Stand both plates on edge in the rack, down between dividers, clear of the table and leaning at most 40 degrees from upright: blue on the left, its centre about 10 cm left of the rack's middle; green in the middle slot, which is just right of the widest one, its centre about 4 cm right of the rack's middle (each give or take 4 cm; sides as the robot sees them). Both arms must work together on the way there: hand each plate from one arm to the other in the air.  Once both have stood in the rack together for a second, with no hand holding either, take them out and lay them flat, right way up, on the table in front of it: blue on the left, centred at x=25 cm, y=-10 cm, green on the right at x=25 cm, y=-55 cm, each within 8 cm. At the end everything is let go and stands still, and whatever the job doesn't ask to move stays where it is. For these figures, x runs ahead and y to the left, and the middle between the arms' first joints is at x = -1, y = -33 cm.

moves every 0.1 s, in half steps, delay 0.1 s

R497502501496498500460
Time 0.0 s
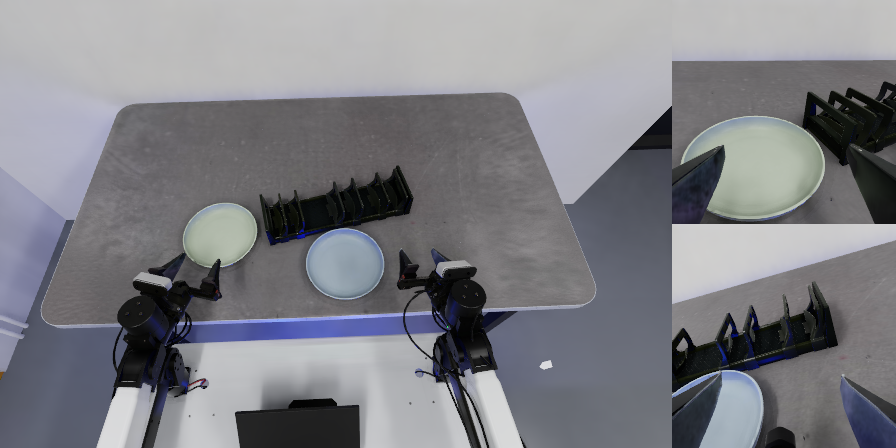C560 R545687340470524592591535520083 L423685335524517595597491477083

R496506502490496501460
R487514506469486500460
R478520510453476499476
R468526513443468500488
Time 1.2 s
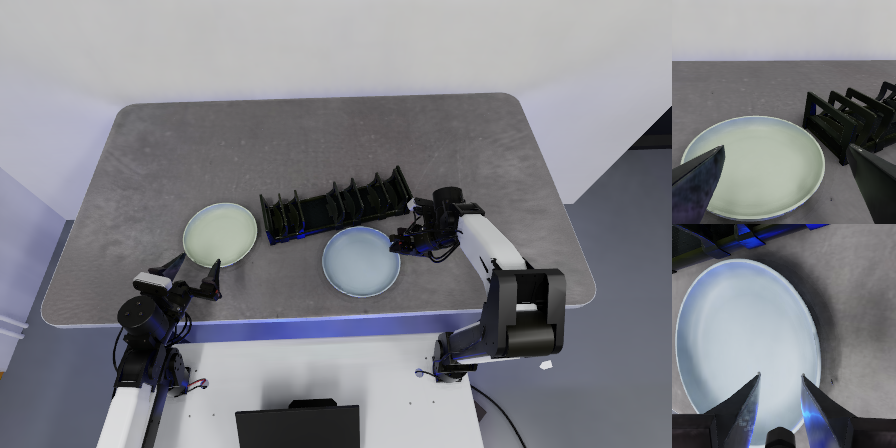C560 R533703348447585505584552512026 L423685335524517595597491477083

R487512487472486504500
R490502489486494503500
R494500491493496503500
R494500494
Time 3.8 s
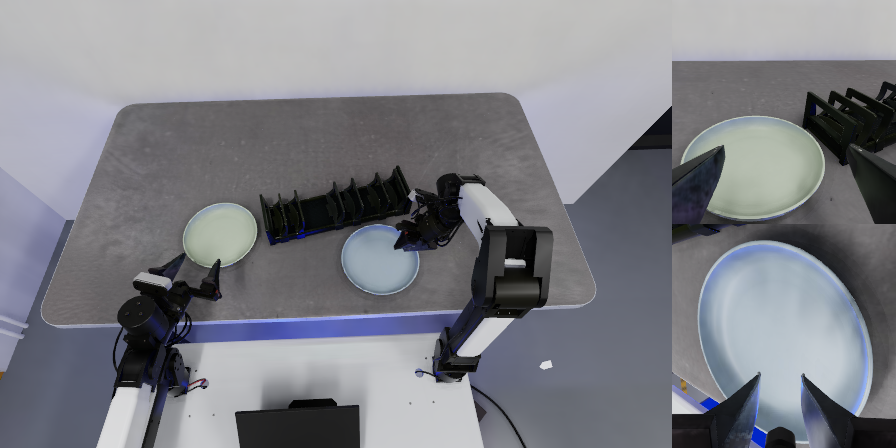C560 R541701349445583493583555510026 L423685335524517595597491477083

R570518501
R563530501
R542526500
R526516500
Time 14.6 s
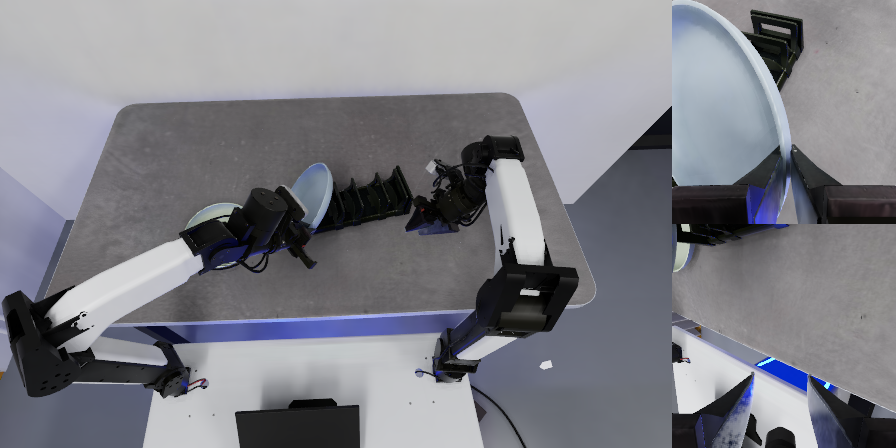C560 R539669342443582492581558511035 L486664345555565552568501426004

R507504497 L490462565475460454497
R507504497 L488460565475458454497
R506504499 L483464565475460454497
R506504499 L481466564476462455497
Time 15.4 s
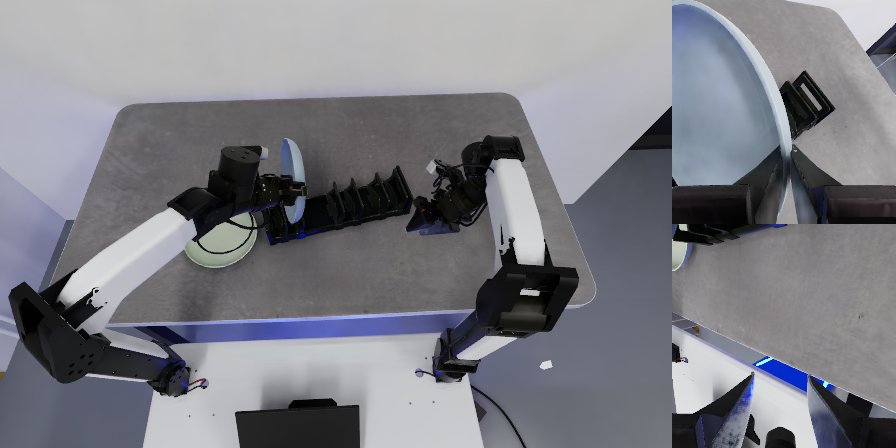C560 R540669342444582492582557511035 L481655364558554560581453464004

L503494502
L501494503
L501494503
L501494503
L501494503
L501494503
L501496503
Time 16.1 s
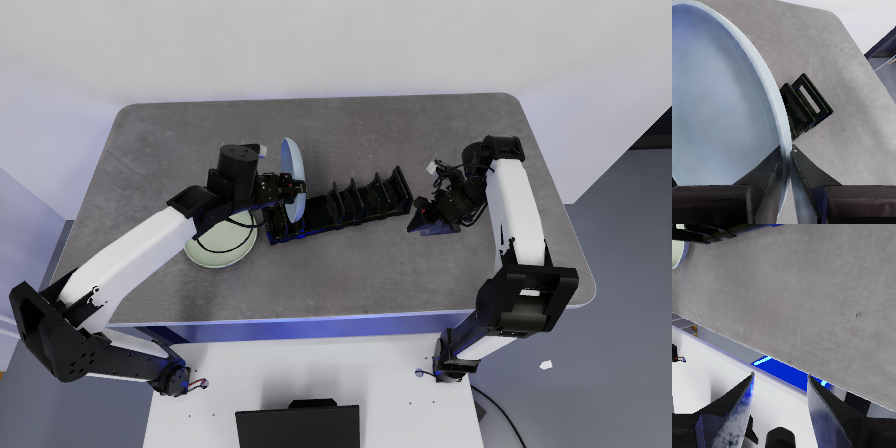C560 R540669342444583492582556511035 L481655364559554560580452464004

hold
hold
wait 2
L497500501501498498497
hold
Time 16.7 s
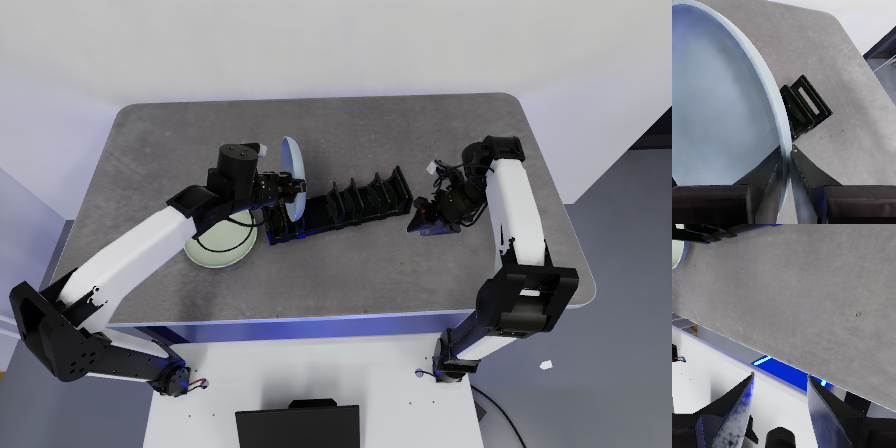C560 R540669342444583492582556511035 L481654364559553560580453463004

L493506500501496494497
L489512503502494489497
L489530503501496491497
L491542499500498496497
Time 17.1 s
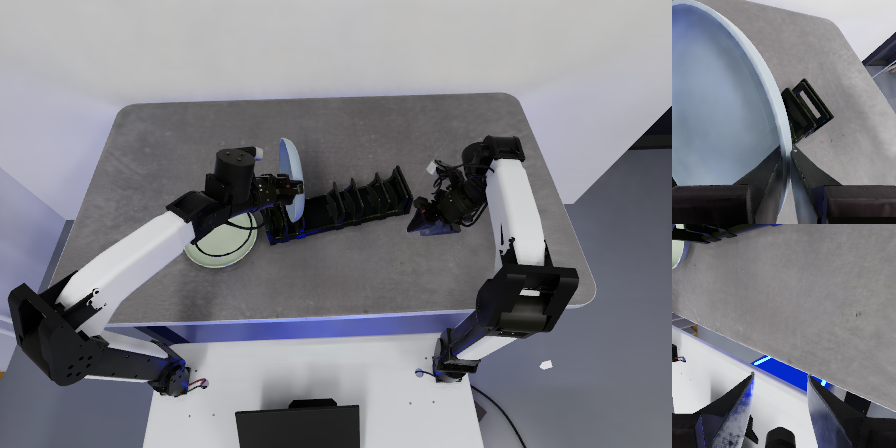C560 R540669342444583492582556511035 L479657365560550562579450465004

L493552496
L492552497
L494548499
L496544500
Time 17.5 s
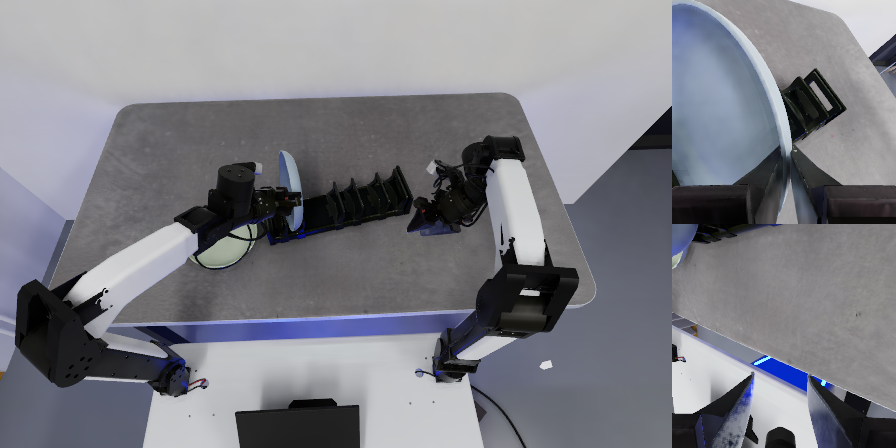C560 R540669342444583492582556511035 L478668364560551562579450465004

L500536500501500503497
L502530501
L504524500500500504497
L503526499
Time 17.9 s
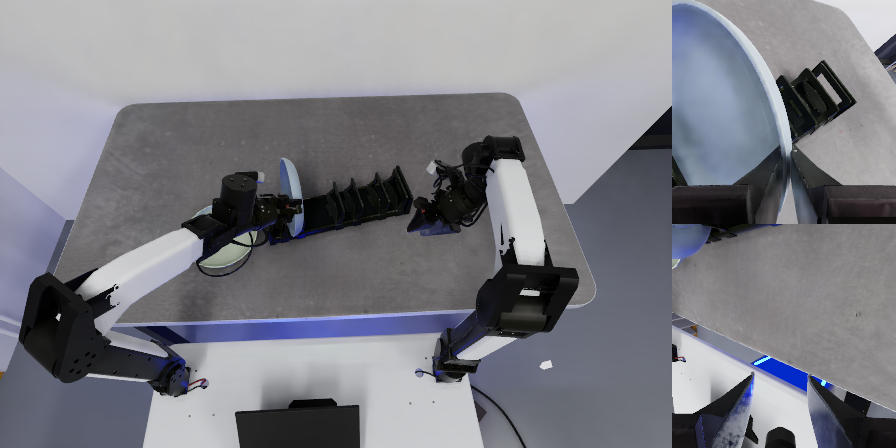C560 R540669342444583492582556511035 L478674364560551562579450465004

L501518498500500504497
L500510500
L500504500
hold
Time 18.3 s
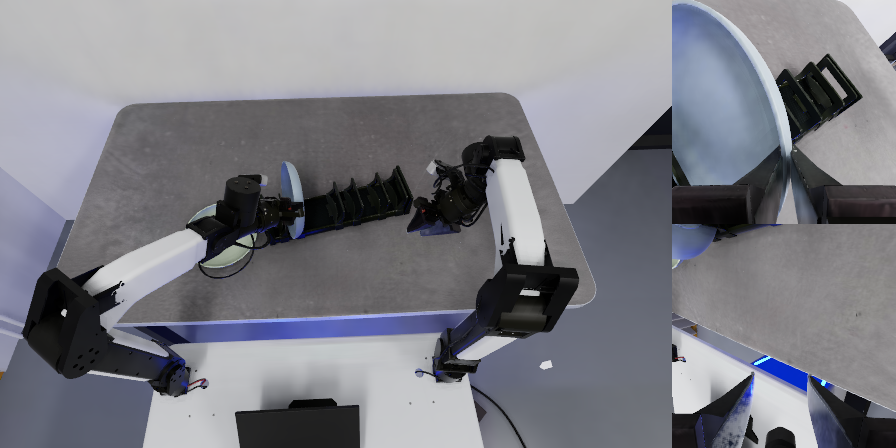C560 R540669342444583492582556511035 L478676364559552561580451465004

hold
hold
hold
hold
L498502499499498502531
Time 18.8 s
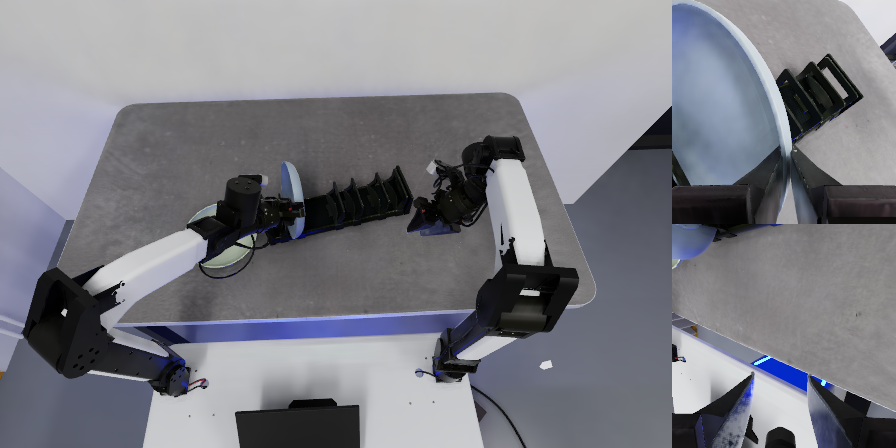C560 R540669342444583492582556511035 L478676364559552562580452465008

L498502499499498502531
L498502499497500501522
L499504497497500501505
L499506497
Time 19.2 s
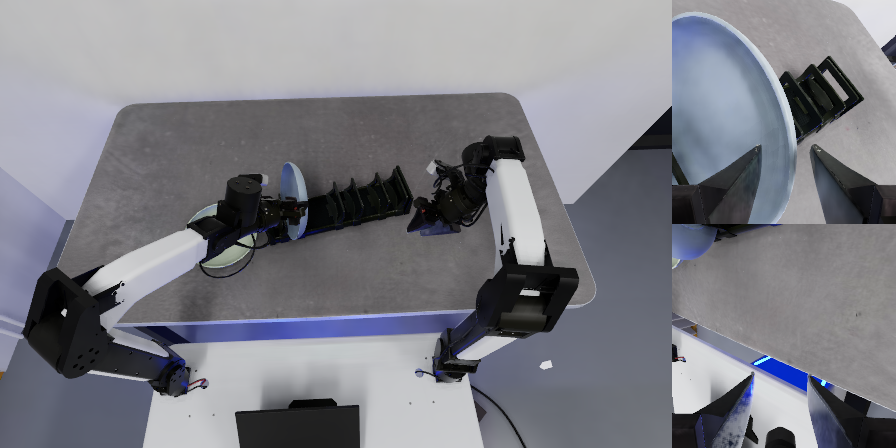C560 R540669342444583492582556511035 L478675365558552563581452465033

L498508496
L498508496
L498508496
L498508496
L492502490
L486496484
L472482473
L460476463496502500500
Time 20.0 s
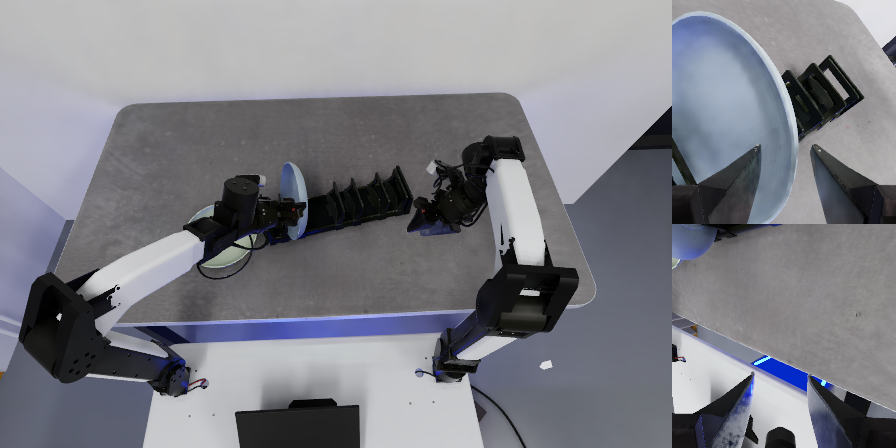C560 R540669342444583492582556511035 L476673362558552563581452466034

L432496469487504501500
L411520480476504504500
L389550492466506505491
L383560498462510504491
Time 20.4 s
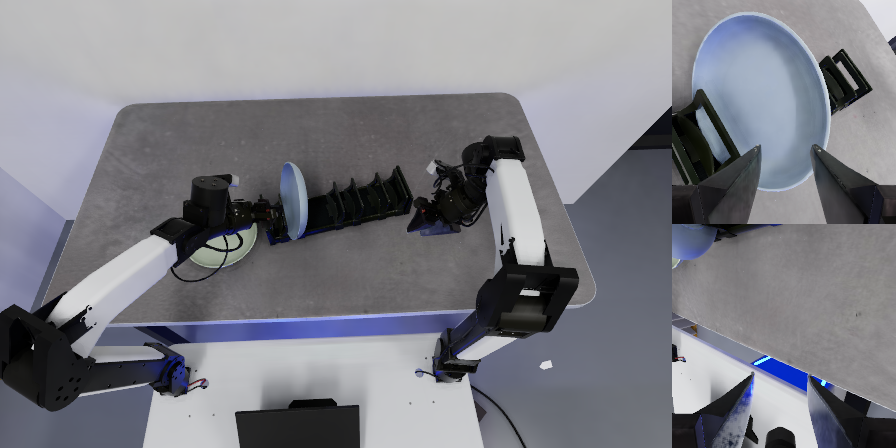C560 R540669342444583492582556511035 L459675360557560556581450471031

L380562500460512503495
L383560498460514503500
L382560497460514503500
L383560495460514503500
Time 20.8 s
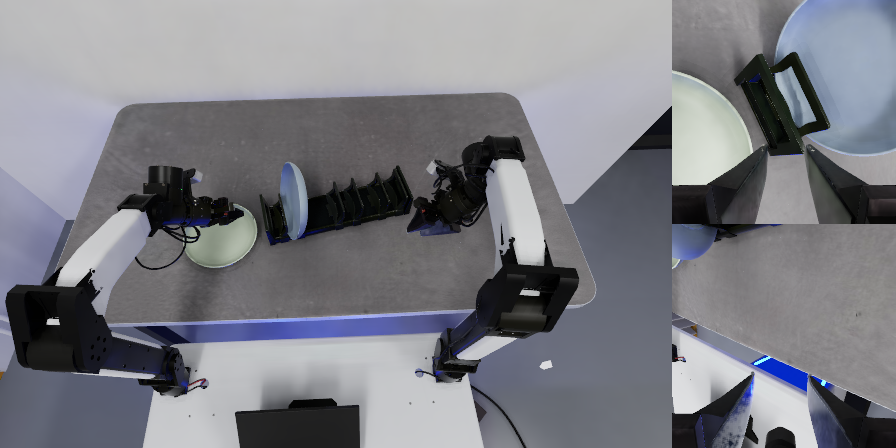C560 R540669342444583492582556511035 L434686363556574537582446482026

L383558495460514501500
L383556495460512501500
L384556493460512501500
L384556493460512501500
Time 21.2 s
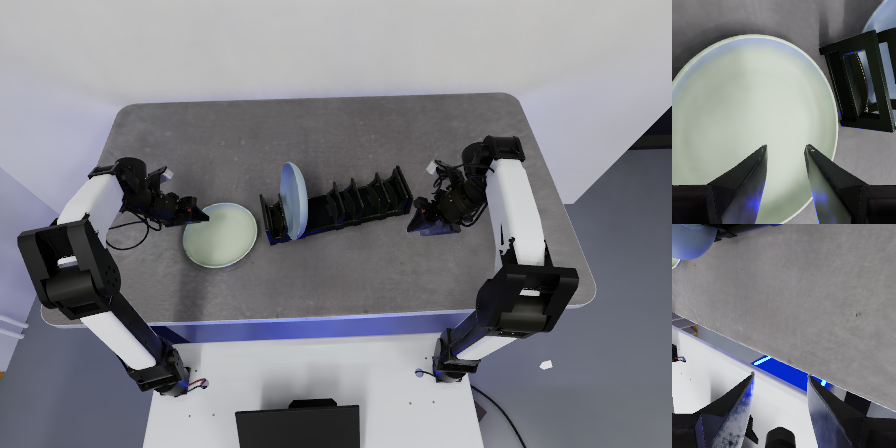C560 R540669342444583492582556511035 L410698366556582516583445491026

L407546491467510500500
L430536487472508499500
L467516489482506498500
L491506487488504497500
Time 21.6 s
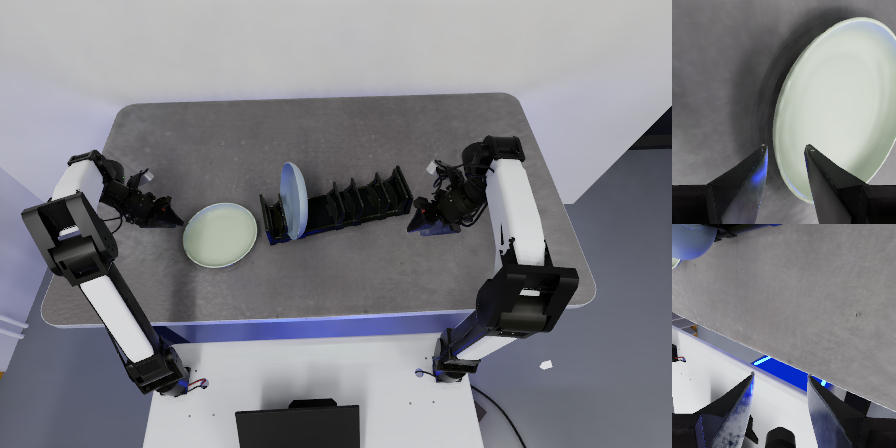C560 R540669342444583492582556511035 L394705366554584500584446496026

L505498489493502496500
L505498492495500497500
L505500492495500497500
L505500492495500497500
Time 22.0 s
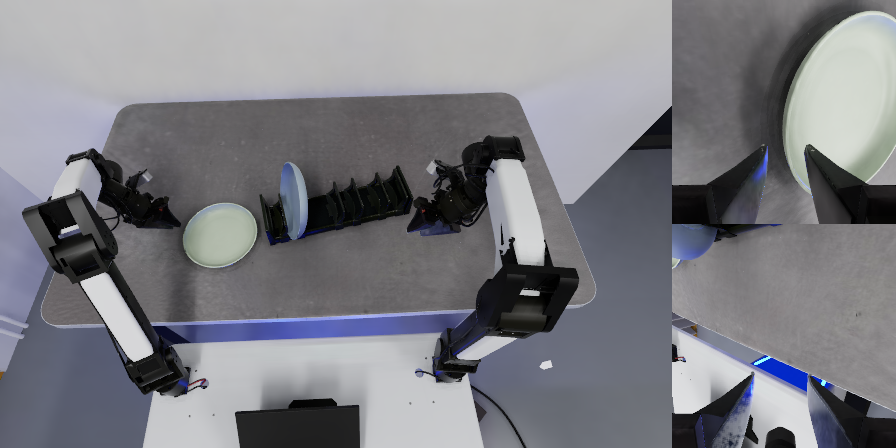C560 R540669342444583492582556511035 L394705366554584499584446496026

L507500493496500495500
L507500493496500495500
L507500493496500495500
L507500493495498497500
L507500493495498497500
L506500494496498495500
L506498494
L506498494
L505498496
L505498496
L505500496
L505500496
L505498496
L505498496
L505498496
L505498496
L505498496
L505498496
L505498496
L504500498
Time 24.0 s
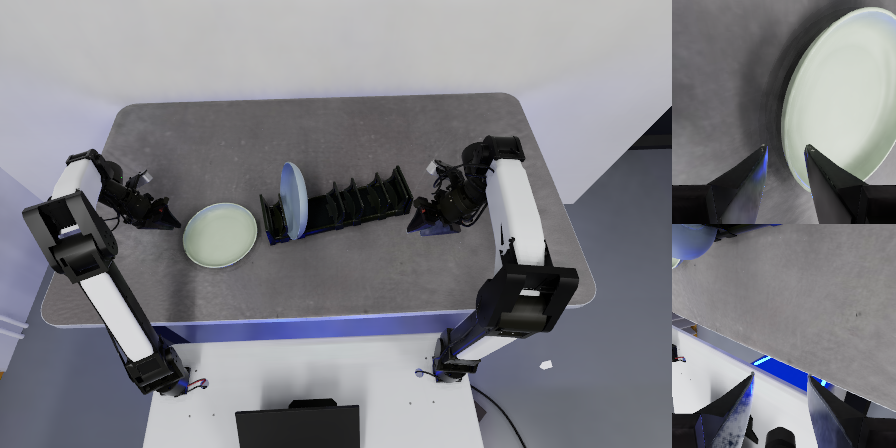C560 R540669342444583492582556511035 L394705365555584498584445497026

hold
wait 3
L502502501
L502504504
L507510507
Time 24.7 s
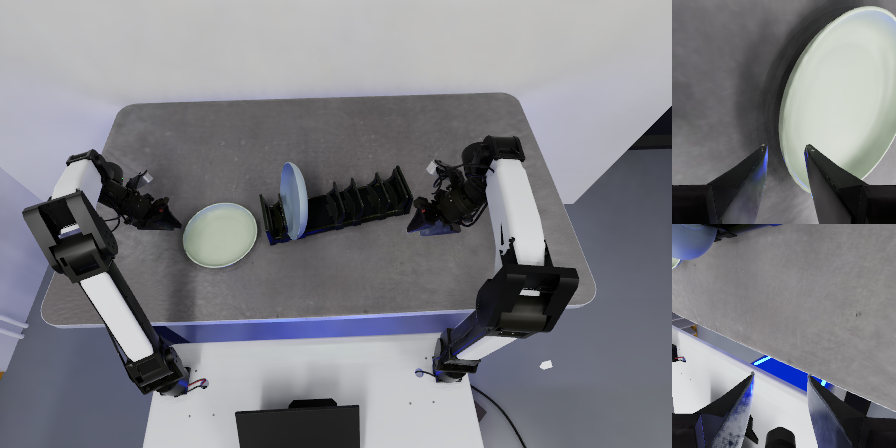C560 R540669342444583492582556511035 L394706365556583498583444497026

L511516512
L520530510
L526542507
L526538504
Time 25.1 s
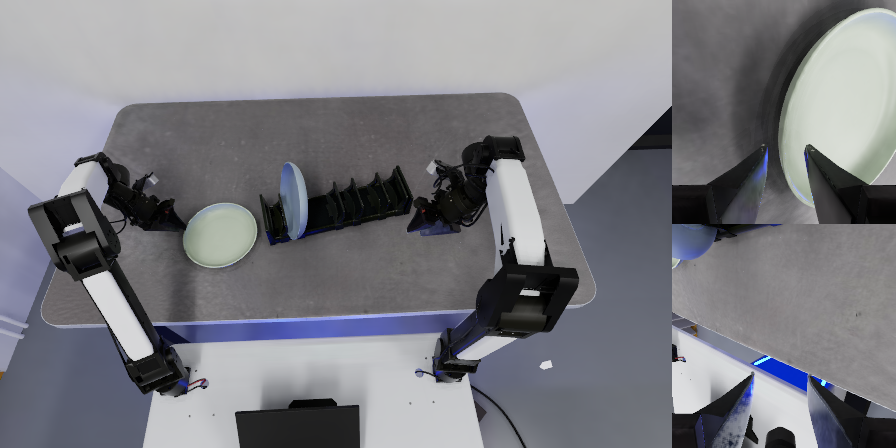C560 R540669342444583492582556511035 L398710366556583497583444497026

L520532506
L510516506
L503506507
L502502504500500500475
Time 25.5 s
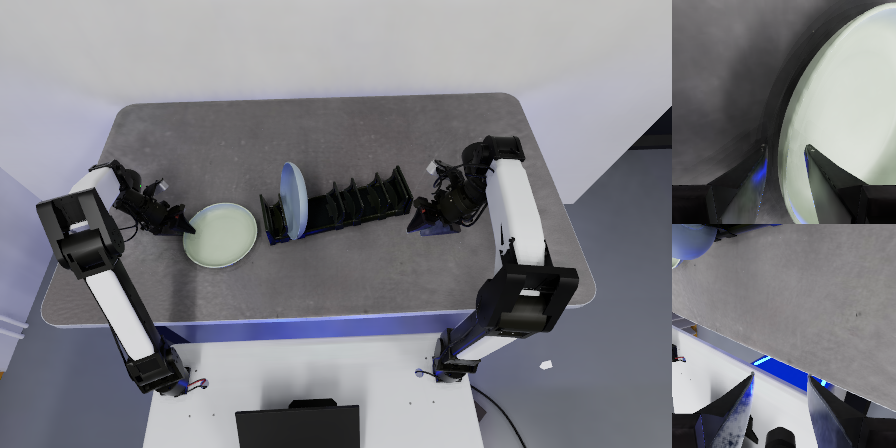C560 R540669342444583492582556511035 L400714366556583497583444497026

L501502503499500502475
L502502501499500502487
L499502502501500503494
L500498500501500503494
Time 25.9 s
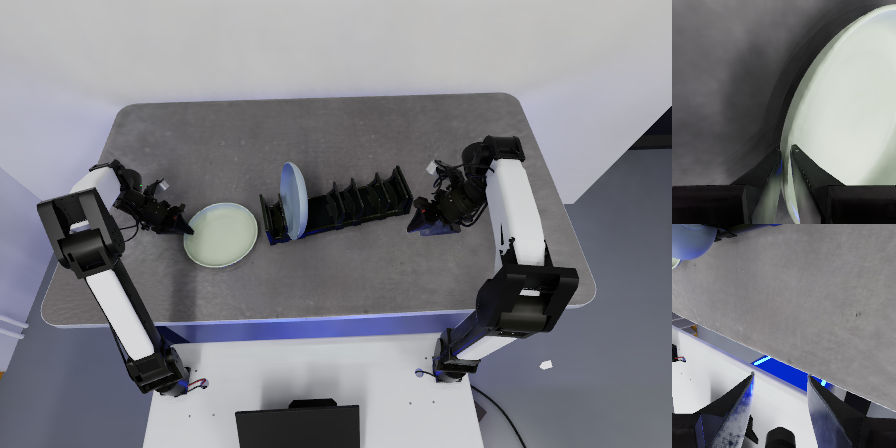C560 R540669342444583492582556511035 L401714366556583497583444498006

L500494500501500503494
R499502494507492497500 L499468490
R496504491511484493500 L499440478
R493504481525468487500 L501408468
R492506476534456483500 L502396459
R491506473539450482500 L520404449
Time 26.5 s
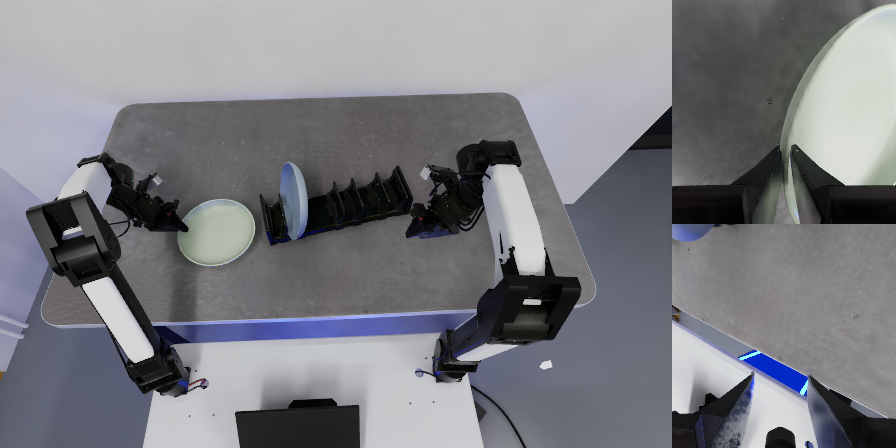C560 R539670338451587493582548532035 L401700361555583498583445498006

R490508475542448482500 L539420442
R489508476542448482500 L571448429
R489506476542448482500 L590466420
R490506478542448482500 L602476420
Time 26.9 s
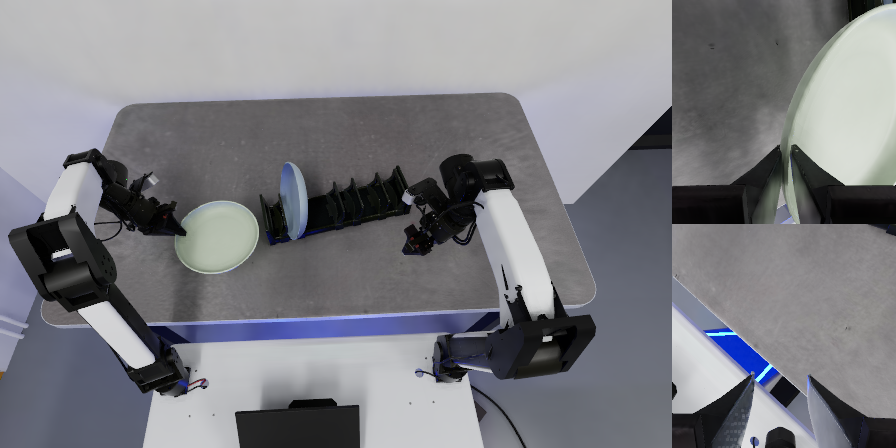C560 R536671331462593501569527567035 L412689347555584496584445497006

R490506478542448482500 L604478424
R489506479542448482500 L604478424502498497495
R488504478544448483500 L603478425
R488504478544448483500 L606480432502496497495
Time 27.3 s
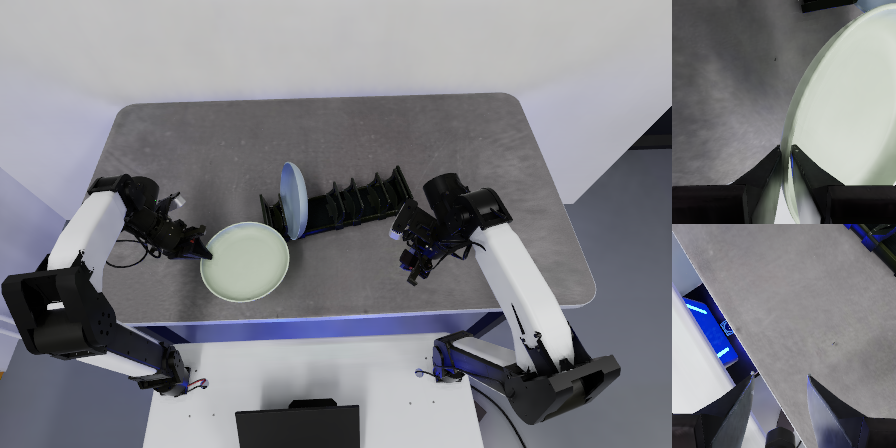C560 R534673325471595514544500590035 L432686331555584495583445496006

R488502478544450483500 L608480440504494498495
R487502480544450483500 L615484478502492497495
R487500480544450483500 L620490509502492497495
R486500482544450483500 L625496538504492498495
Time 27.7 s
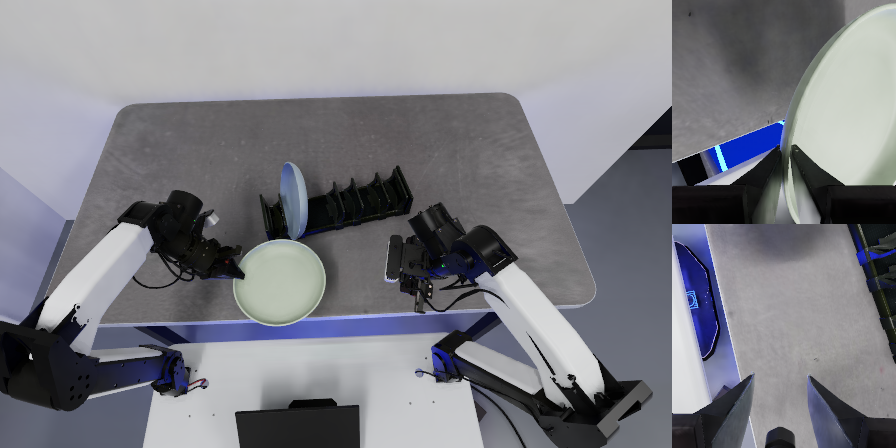C560 R532674319474592530509472596035 L454684322555583493583444496006

R487500480543452484500 L628492552506492499495
R487500480543452484500 L630492556507492497495
R485498479543452484500 L630492556507492497495
R485498483539458487500 L616492549507494497495
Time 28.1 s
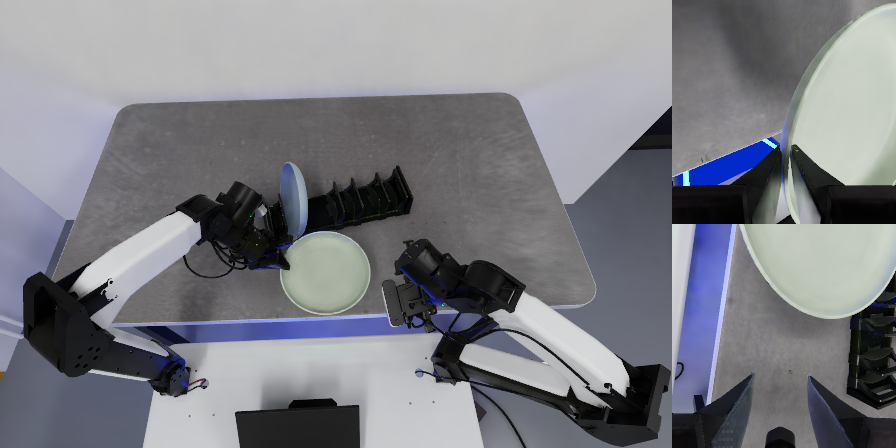C560 R530675314472586543472450582035 L478685330555583493583445497006

R488496485534464491500 L602492545507494497495
R493494493522480495500 L563492532507496497495
R496494500512492500500 L534492521507496497495
R498496503 L512490515506496499495
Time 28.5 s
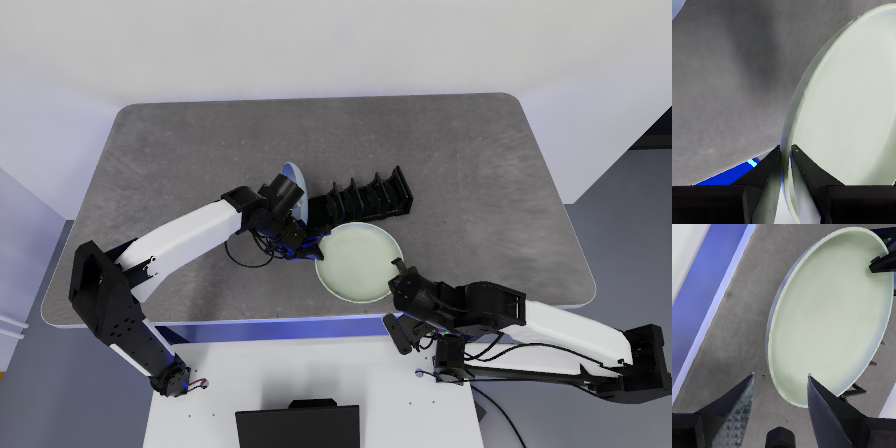C560 R528675312469581551455441567035 L491685334555583494583444498006

R497496501 L509490513506498499495
R494496501 L505492510506498499495
R496496502 L505492508
R496496502 L505492508506498499495
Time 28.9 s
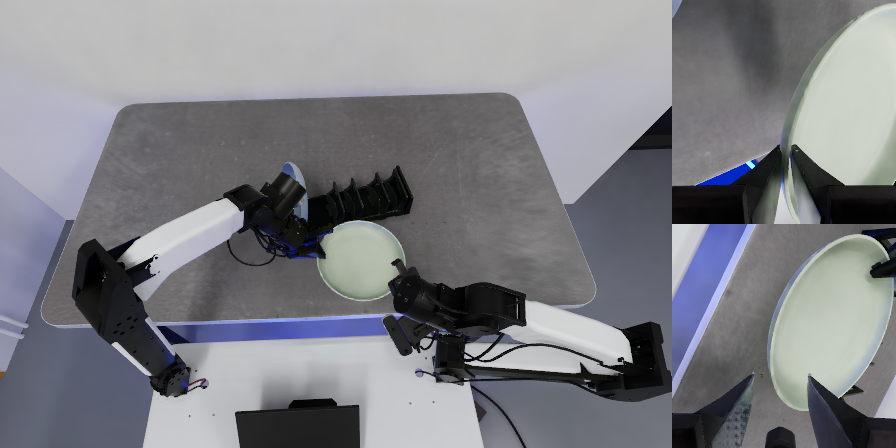C560 R529675311469580551455441567035 L491685335555583495583445498006

R496494502 L505492508507498497495
R496494502 L504492509507498497495
R494494501 L504492509507498497495
R494494501 L504490509507498497495
R494494501 L504490509507498497495
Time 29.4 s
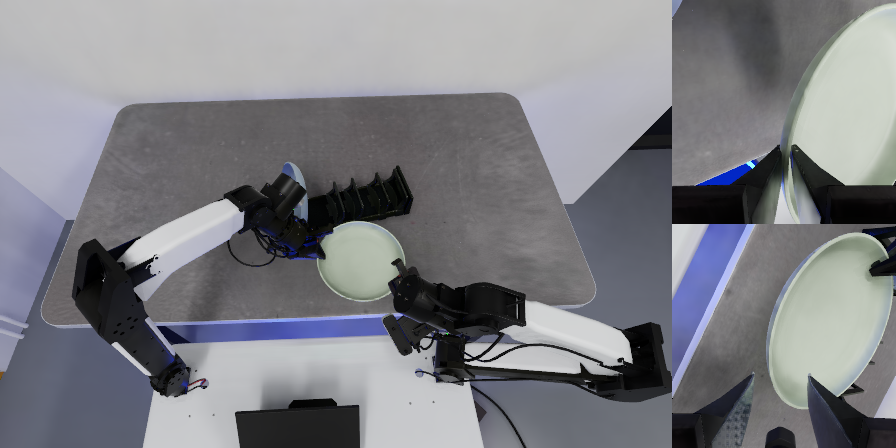C560 R529675312469580551455441567035 L491685334555583495583445498006

R496494502 L504490509507498497495
R496494502 L504490509507498497495
R494494501 L504490509507500497495
R494494501 L505492508
R494494501 L502494504
R496494502 L502496504
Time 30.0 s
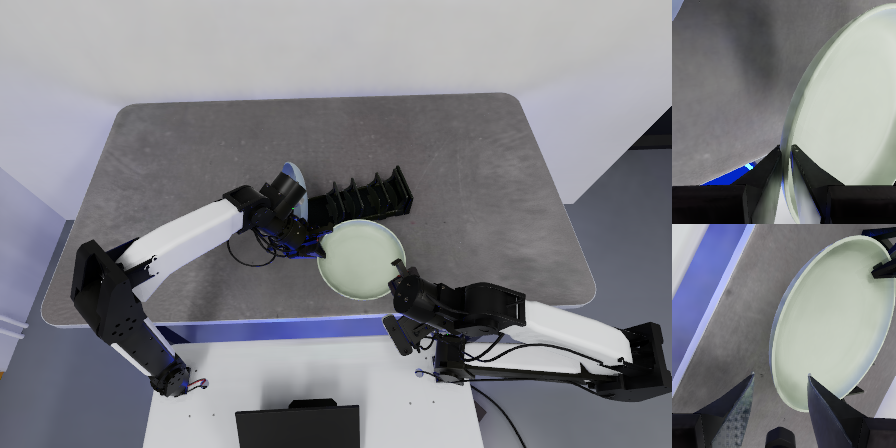C560 R529675312469580551455441567035 L492684335556583496583444497006

R496494502 L502496504
R496494502 L502496504
R494494501 L502496504
R494494501 L502496504
R494494501 L502496504
R494494501 L502496504
R494494501 L502496504
R497496501
R497496501
R497496501
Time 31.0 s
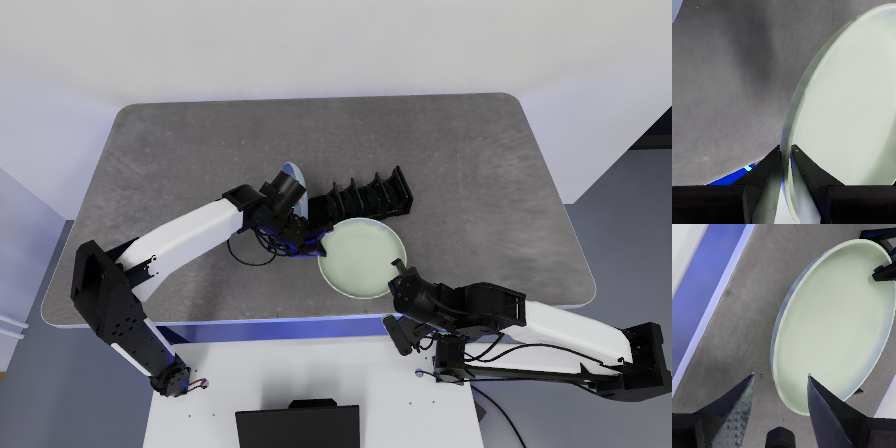C560 R528675311469580551455440567035 L492684336556583497583444497006

R497496501
R497496501
R497500505
R496504507
R488518511
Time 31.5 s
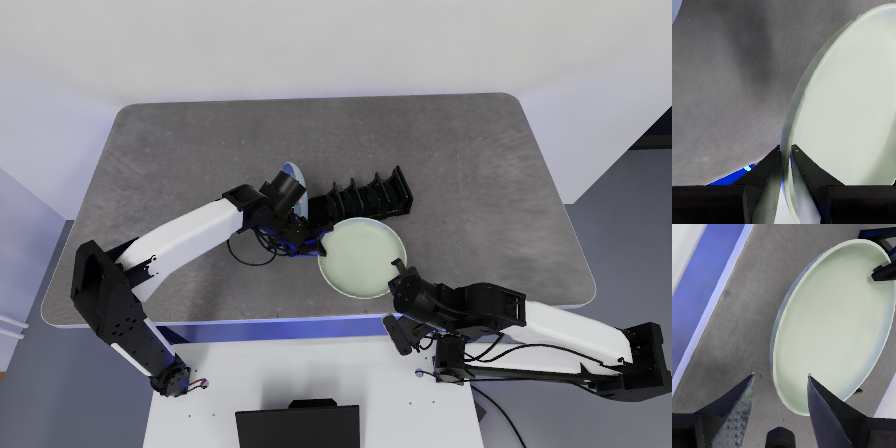C560 R528676312469580552456440567035 L492684336556583497583444497006

R483530515501500506500
R478536520502498508500
R476538520503498511500
R478528517504498509500
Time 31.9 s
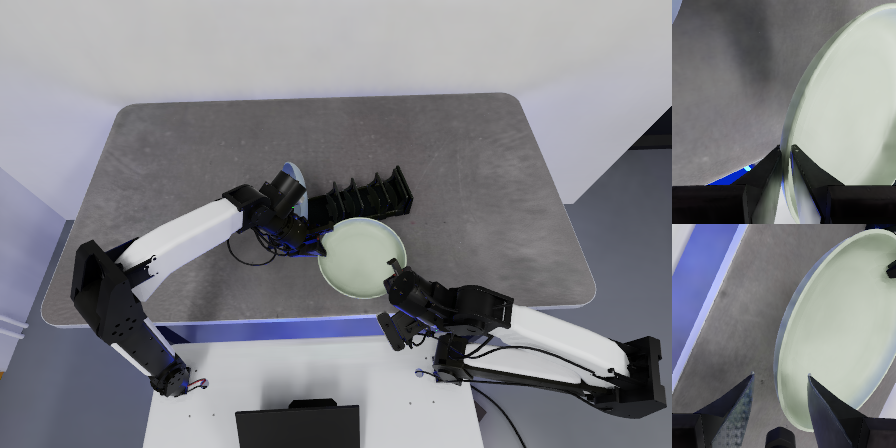C560 R526684316469579552458439567035 L492684336556583497583444497006

R483518513502498508500
R487504509503498507500
R491498504
R493496500500500504465
